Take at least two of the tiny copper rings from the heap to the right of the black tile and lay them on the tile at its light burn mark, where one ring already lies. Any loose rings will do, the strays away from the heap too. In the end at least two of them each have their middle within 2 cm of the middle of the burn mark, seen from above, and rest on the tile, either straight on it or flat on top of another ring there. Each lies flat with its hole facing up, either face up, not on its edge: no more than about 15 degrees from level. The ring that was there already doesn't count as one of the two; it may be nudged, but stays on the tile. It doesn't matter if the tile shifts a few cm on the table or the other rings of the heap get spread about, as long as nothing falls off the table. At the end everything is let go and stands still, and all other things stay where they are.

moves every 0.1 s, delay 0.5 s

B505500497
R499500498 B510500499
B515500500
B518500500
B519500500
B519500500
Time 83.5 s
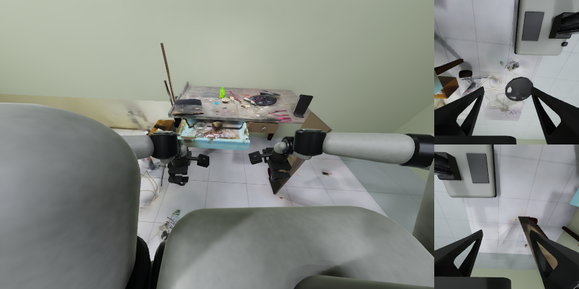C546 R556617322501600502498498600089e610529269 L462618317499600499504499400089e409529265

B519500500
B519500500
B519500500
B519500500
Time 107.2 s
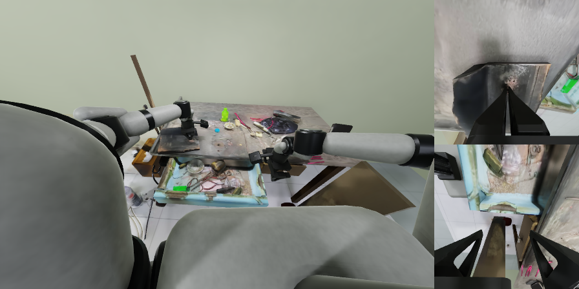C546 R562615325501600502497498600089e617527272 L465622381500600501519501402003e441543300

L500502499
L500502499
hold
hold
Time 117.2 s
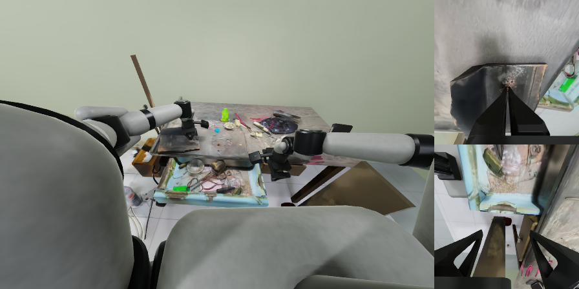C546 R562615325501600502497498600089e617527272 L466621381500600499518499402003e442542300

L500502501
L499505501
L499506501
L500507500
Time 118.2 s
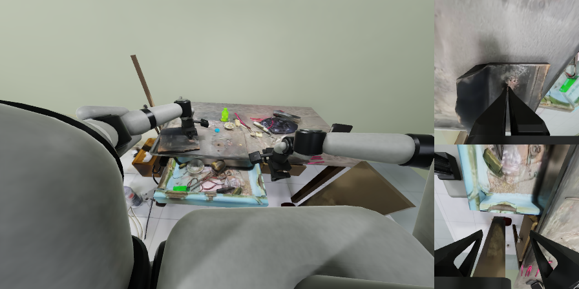C546 R562615325501600502497498600089e617527272 L466621381500600499520499402003e442542300

L501503500
L500503499
L500503499
L501502500
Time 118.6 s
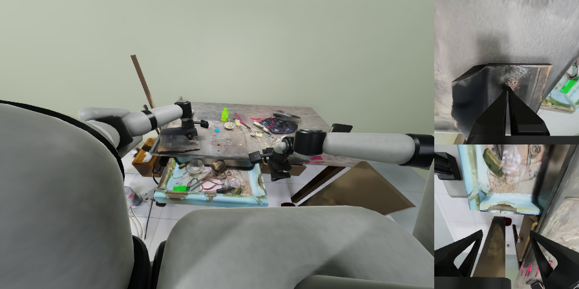C546 R562615325501600502497498600089e617527272 L465622382500600499520499402007e443543300

L501502500
L500502499
L499502499
hold
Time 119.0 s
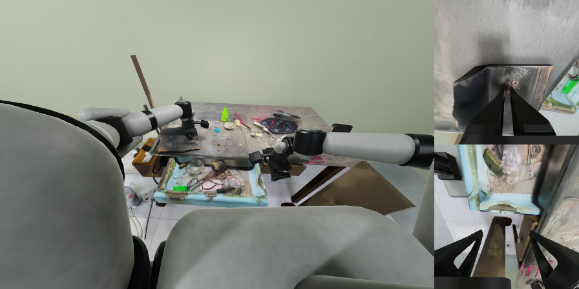C546 R562615325501600502497498600089e617527272 L466622382500600500520500402010e443543300

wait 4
L500494500
L500488500
L500475495500500500520
L498465490500499500520
L496465487500498500532
L493472485500498501522
L494485489499498501512
L495494495
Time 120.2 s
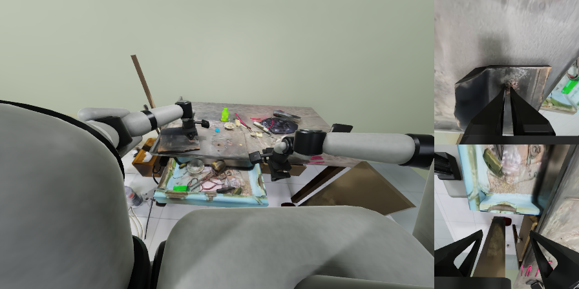C546 R562615324501600502497498600089e617527272 L467620381501600500517500401017e441541299

L496496499
L497497499
L497497499
L497497499
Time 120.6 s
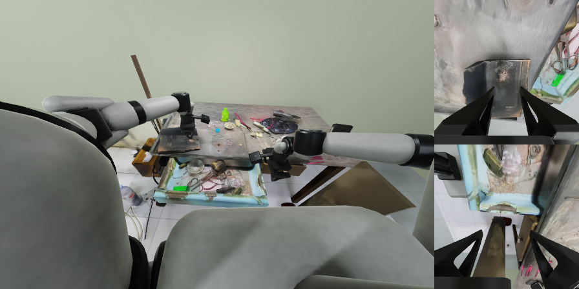C546 R562615325501600502497498600089e617527272 L467610377501600502517501401048e437536296

L497497499
L498498500
hold
hold
hold
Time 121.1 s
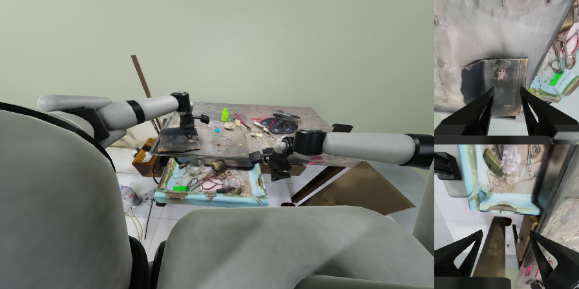C546 R562615325501600502497498600089e617527272 L467610376501600501518501402048e436535296

hold
hold
hold
hold
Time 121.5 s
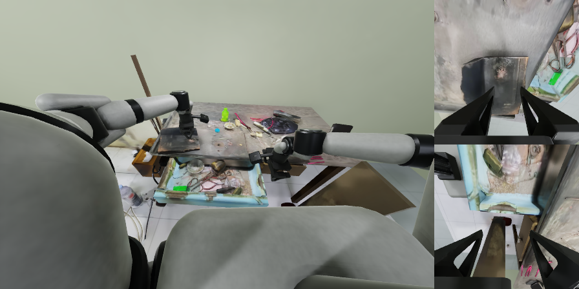C546 R562615325501600502497498600089e617527272 L466609376500600500519500402048e436535296

hold
hold
hold
hold
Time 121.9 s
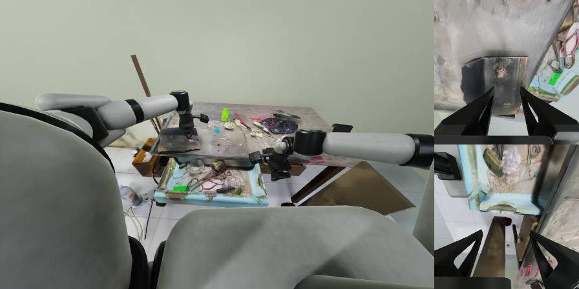C546 R562615325501600502497498600089e617527272 L466609376500600500519500402048e436535296

hold
hold
hold
hold
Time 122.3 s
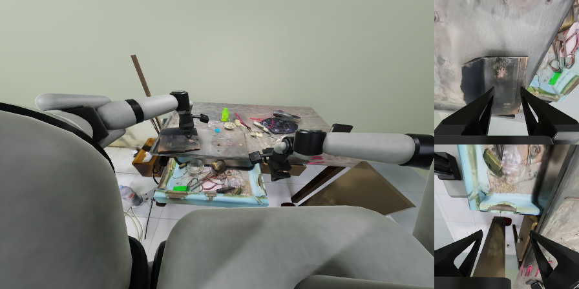C546 R562615325501600502497498600089e617527272 L466609376500600500519500402048e436535296

done
